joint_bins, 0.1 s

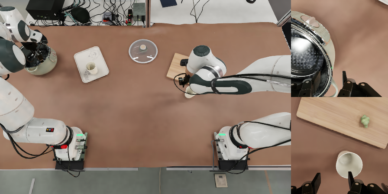R joints 19 -8 24 -147 -1 136 43, 315 -248 157, -1 -9 -100, 1 -100 9, 56. L joints -3 21 26 -112 4 124 63, 526 784 161, -19 14 -97, -68 -73 3, 46. Camera -89 25 1037, 35 1 -94, 0 -100 -1

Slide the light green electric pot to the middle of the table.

127 135 128 126 122 136 132 159 129 132 128 126 126 133 128 131
